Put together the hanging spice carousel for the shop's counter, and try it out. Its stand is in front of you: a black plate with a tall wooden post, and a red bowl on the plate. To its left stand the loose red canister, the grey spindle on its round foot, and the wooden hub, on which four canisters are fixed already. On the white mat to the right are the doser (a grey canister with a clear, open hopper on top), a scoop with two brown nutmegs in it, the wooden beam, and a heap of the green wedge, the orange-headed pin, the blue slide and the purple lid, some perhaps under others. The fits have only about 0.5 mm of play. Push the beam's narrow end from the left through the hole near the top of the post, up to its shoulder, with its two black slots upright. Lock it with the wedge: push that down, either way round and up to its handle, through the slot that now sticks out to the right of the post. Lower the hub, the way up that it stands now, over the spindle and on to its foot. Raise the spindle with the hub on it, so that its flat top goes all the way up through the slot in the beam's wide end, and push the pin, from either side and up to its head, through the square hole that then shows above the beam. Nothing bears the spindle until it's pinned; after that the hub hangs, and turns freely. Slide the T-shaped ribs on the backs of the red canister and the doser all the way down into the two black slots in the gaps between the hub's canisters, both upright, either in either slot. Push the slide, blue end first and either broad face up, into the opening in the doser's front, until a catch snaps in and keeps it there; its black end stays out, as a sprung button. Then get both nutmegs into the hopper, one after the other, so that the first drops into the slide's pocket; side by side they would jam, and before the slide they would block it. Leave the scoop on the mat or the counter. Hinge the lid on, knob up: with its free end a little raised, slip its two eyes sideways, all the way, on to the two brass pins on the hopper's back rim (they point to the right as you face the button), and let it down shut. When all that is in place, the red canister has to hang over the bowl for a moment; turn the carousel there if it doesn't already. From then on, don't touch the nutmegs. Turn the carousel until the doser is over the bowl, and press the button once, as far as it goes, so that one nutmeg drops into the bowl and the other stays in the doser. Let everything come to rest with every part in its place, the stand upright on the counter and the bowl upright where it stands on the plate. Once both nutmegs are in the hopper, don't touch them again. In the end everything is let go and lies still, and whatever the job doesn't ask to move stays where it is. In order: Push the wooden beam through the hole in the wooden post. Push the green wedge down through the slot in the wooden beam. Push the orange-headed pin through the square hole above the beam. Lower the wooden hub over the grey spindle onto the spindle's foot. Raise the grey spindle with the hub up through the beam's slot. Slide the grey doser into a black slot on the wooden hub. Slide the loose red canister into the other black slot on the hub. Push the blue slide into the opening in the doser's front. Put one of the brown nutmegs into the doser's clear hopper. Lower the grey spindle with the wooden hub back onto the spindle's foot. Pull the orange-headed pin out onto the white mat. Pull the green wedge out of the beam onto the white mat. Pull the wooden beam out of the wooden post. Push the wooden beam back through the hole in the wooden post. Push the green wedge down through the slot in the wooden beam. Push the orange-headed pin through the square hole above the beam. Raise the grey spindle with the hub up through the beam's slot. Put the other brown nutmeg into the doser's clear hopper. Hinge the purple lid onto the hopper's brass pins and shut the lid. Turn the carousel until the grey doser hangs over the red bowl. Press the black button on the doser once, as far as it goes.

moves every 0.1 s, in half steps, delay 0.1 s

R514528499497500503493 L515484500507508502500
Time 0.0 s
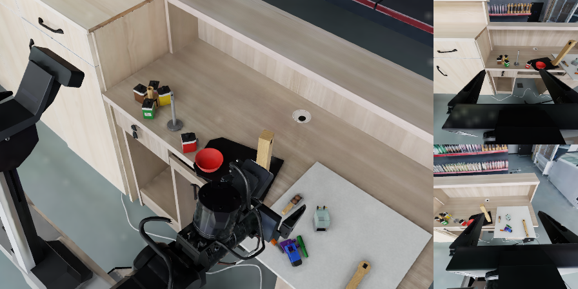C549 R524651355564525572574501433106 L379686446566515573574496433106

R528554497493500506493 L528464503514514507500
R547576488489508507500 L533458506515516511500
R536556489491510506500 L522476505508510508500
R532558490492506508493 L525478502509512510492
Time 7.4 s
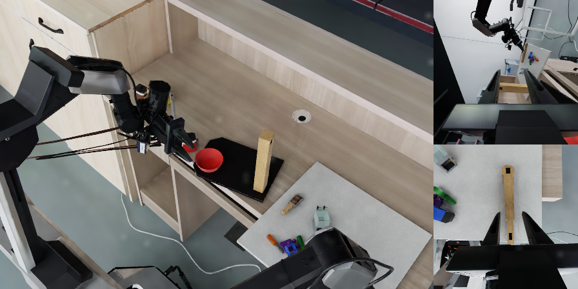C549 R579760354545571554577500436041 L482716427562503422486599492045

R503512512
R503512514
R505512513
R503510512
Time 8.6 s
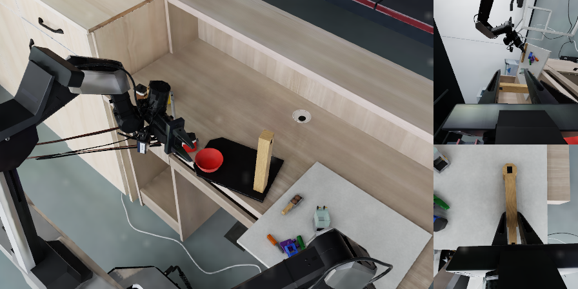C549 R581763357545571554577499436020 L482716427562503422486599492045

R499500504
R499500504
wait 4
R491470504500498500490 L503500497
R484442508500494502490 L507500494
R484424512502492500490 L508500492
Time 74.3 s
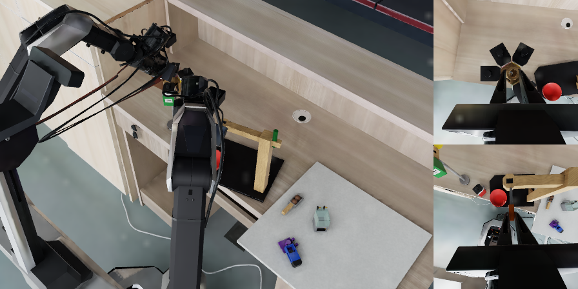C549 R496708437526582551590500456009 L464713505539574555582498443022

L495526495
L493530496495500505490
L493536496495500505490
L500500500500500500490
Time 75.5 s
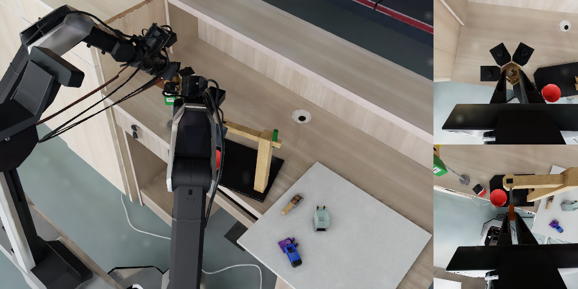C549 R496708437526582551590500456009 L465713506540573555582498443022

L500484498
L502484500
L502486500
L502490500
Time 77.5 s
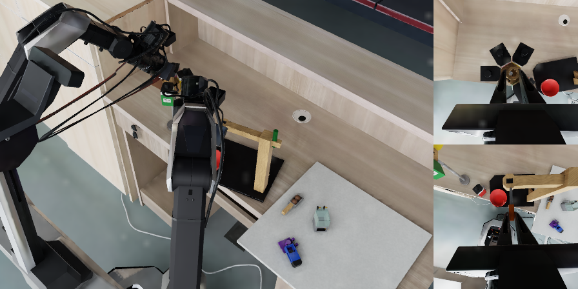C549 R496708437526582551590500456009 L464712504540576551580498441022

L495506503
L495506503
L497504503
hold
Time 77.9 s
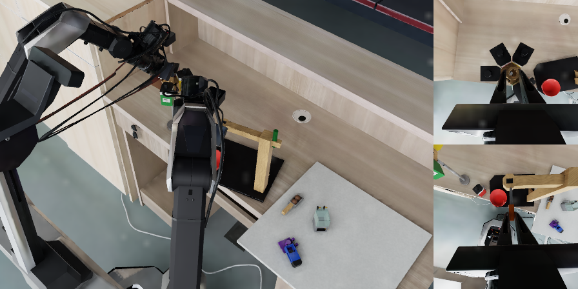C549 R496708437526582551590500456009 L463712504540576551580499440022

hold
hold
L500502500500498500490
L502502501502494500490
L502502501502494500490
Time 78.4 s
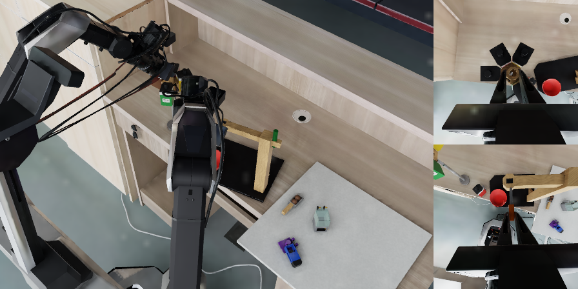C549 R496708437526582551590500456009 L463713504539576552580500440022

L502500500500494500490
L504498499500494498490
L506496499
L505496497
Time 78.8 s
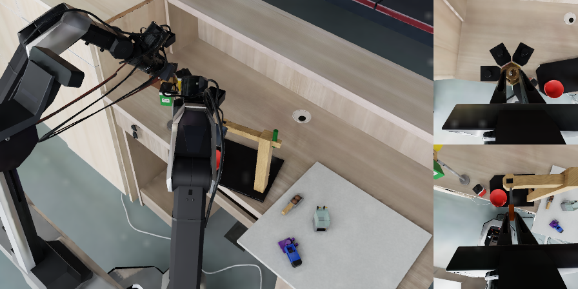C549 R496708437526582551590500456009 L463713505537576553581501442022

L505496497
L504496499
L502496500
hold
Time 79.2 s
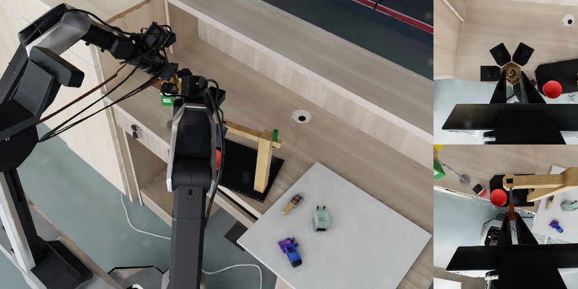C549 R496708437526582551590500456009 L463713505537576553582500443022

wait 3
L500502498
L500506498
L500510498
L498514499
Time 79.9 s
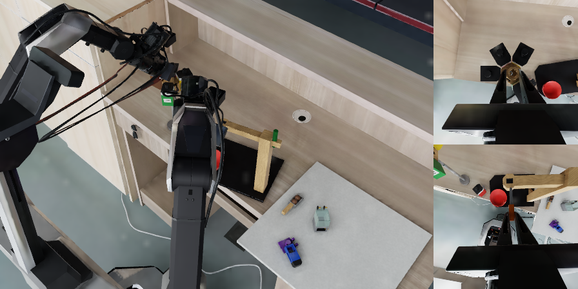C549 R496708437526582551590500456009 L463713505538576553582499443022

L498516499
L498520499
L498522499
L498522499
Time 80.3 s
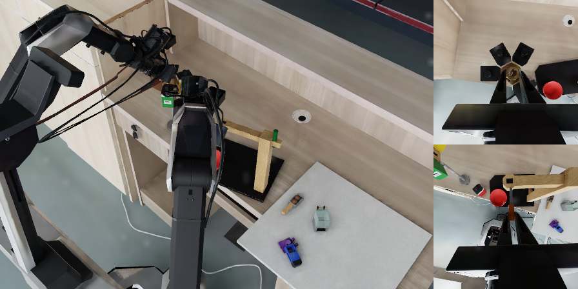C549 R496708437526582551590500456009 L463715504538575554582499443022

L498520499
L498520500
L498520500
L496520499
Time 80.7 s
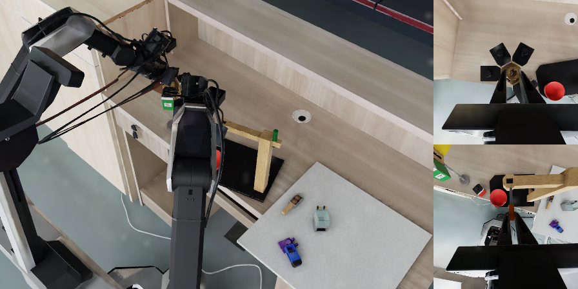C549 R496708437526582551590500456009 L464718504538576554582499443022

L496520499
L496522501
L496520501
L496522501
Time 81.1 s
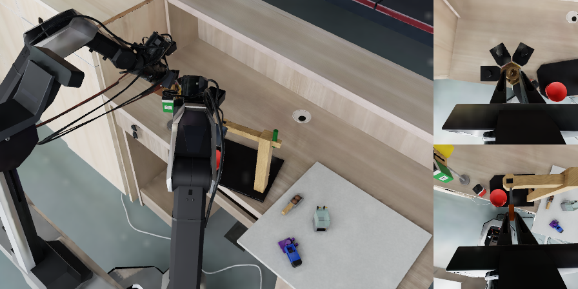C549 R496708437526582551590500456009 L463720504538575554582499443022

L496520501
L496520501
L496518501
L496518499
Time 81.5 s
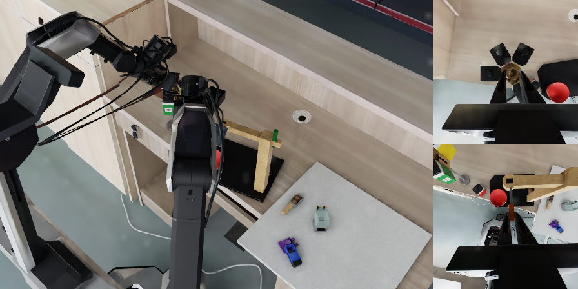C549 R496708437526582551590500456009 L464723504538575554582499443022

L498518499
L496518501
L496514501
L496510501
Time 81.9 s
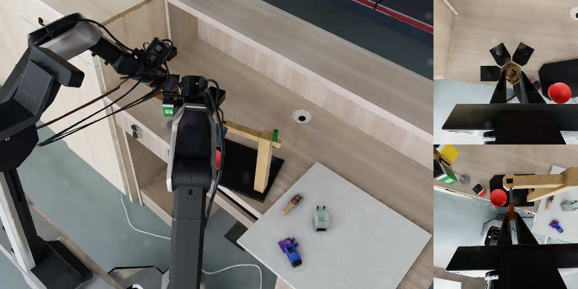C549 R496708437526582551590500456009 L464725504538576554582499443022

L496508499
L496506501
L496506501
L498506500
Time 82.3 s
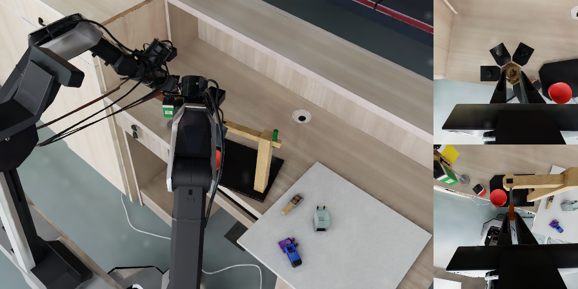C549 R496708437526582551590500456009 L463725504538575554582499443022

L498504500
hold
hold
L498516500
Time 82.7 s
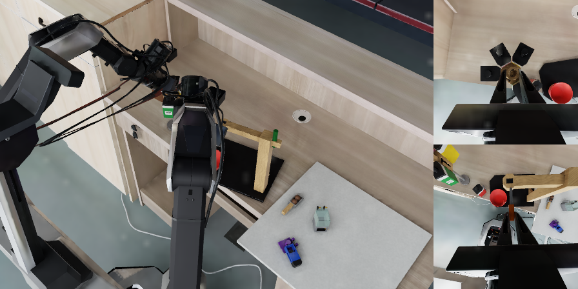C549 R496708437526582551590500456009 L463725504538576553582500443022

L500534500
L500546498
L498550499
L498548499
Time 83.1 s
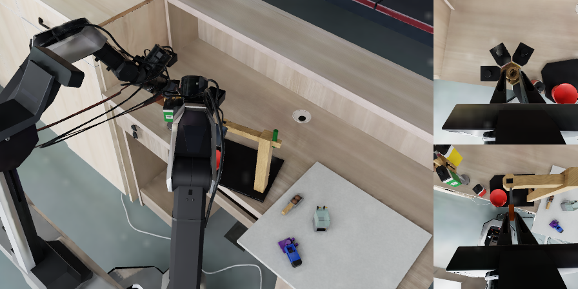C549 R496708437526582551590500456009 L463732504538576554582499443022

L498546499
L498546499
L498546499499500502490
L498544500
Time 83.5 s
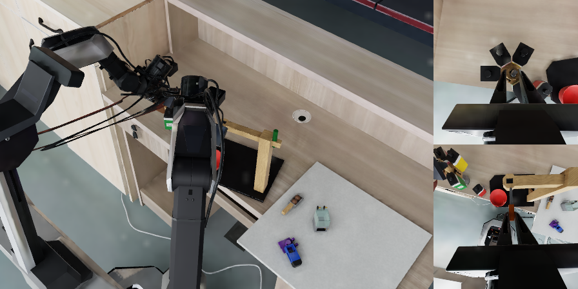C549 R496708437526582551590500456009 L463741504537576553582499443022

L500538500
L500530500
L500524500
L498520500
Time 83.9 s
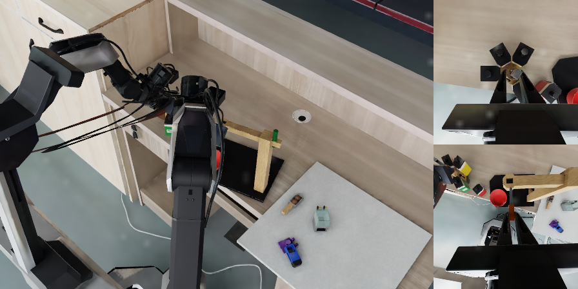C549 R496708437526582551590500456009 L463747504537576553582500443022

L498518500
L498518500
L500512500
L500512500
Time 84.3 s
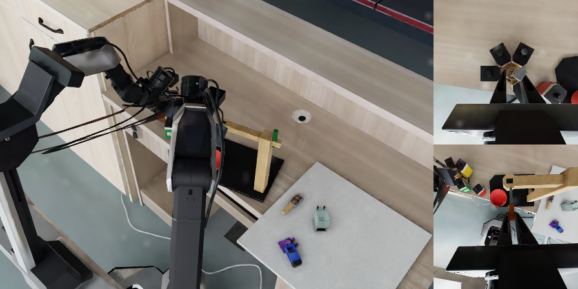C549 R496708437526582551590500456009 L463750504537576553582500443022

L500514500
L500512500
L498508500
L498504500
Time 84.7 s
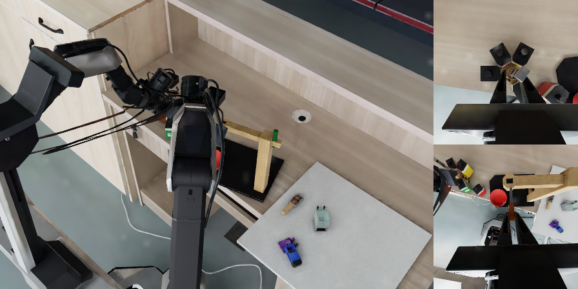C549 R496708437526582551590500456009 L463750504537576553582499443022

L500504500
L498506499
L498506500
L498504500
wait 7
L500502498498500500515
L500502498498500500515
L500502498498500500512
L504496499
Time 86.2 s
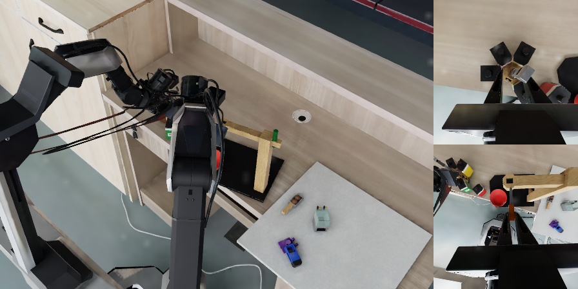C549 R496708437526582551590500456009 L463751504537576553582499443035

L504494499
L502494500
hold
L501484498503510495500
L501470498506520490500
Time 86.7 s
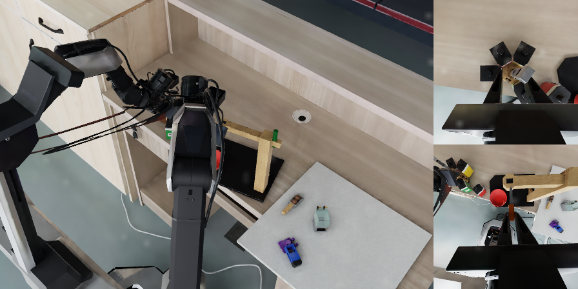C549 R496708437526582551590500456009 L463751504539576552582498442035

L499472502511528487500
L495486503513530484500
L490500500511532485500
L487510499509532487500
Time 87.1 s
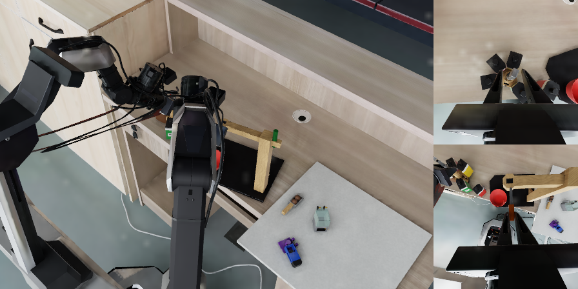C549 R496708437526582551590500456009 L465745504560565546565494424035

L490508500511532487500
L492506500511532487500
L492504500511532485495
L492504502511532485495
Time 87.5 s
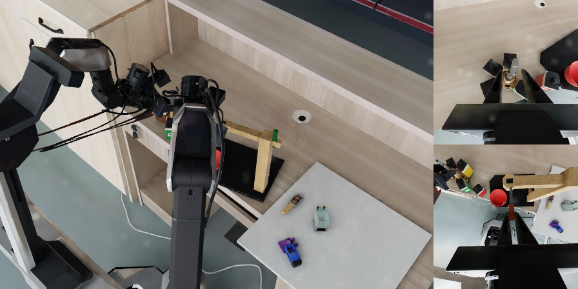C549 R496708437526582551590500456009 L466744503577554534544494410034

L493504504513532484500
L497502503513532484500
L497502503511530485500
L497500505511526485500
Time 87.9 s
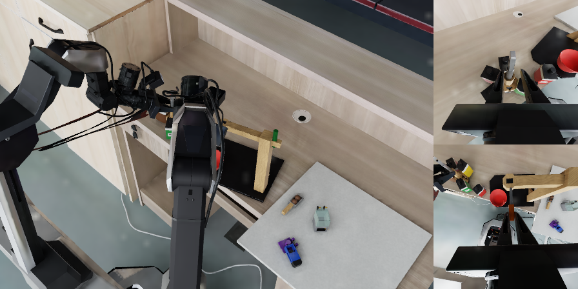C549 R496708437526582551590500456009 L465745502589543517521496402031

L496498507510516489500
L498502507505508495500
L499500504504504499469
L499500502504500499469
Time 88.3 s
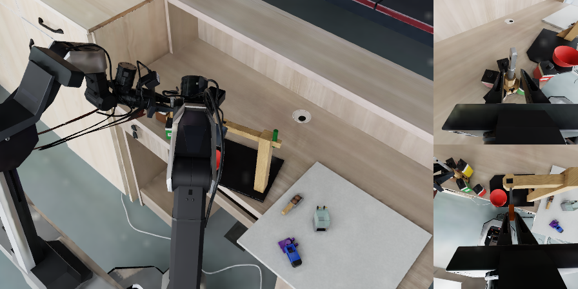C549 R496708437526582551590500456009 L465744503592538512513499401017

L499500502502500500483
L500500500500500500489
L500500500500500500489
L500500500500500500489
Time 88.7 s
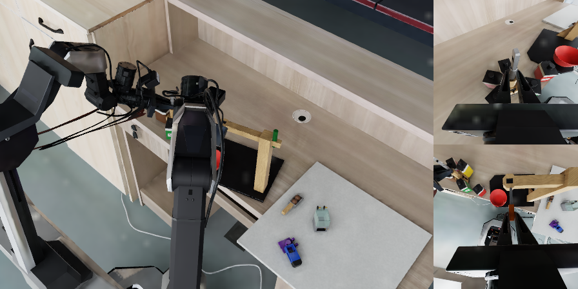C549 R496708437526582551590500456009 L465744503592537512513500401012

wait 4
L500462498
L498424499
L507386486502508500490
L522358482509514494490
L535370458510526489490
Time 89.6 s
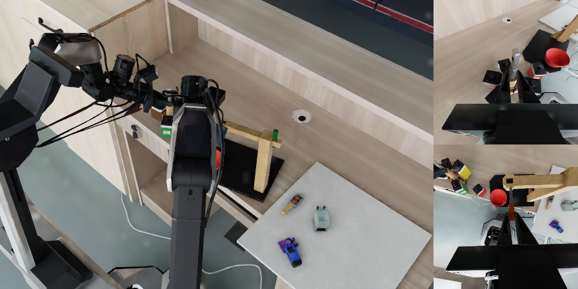C549 R496708437526582551590500456009 L464732500590542507510496401012

L544402435508536490490
L545438425504540493490
L542454428504538493490
L532460455506526492490
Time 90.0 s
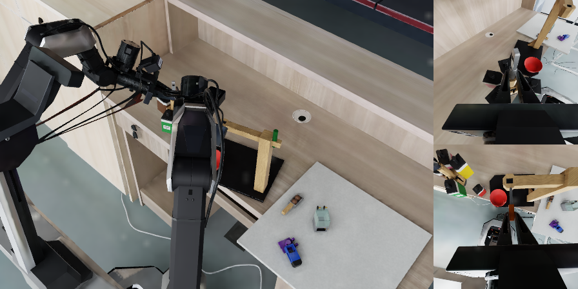C549 R496708437526582551590500456009 L470722486590540485486496401012

L532468453506526492490
L535476442504532493490
L531478451502526493490
L532486449502526493490
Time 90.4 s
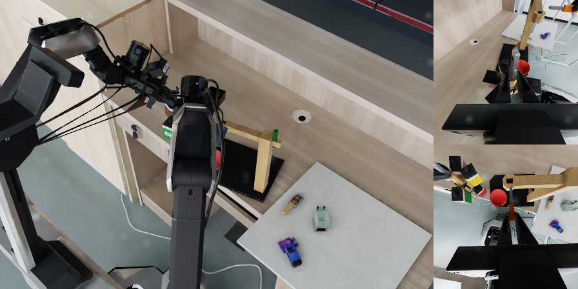C549 R496708437526582551590500456009 L474721476587539469469495405012

L535492442504532493490
L530492453505526495490
L532494447502528493490
L533498442502532493490
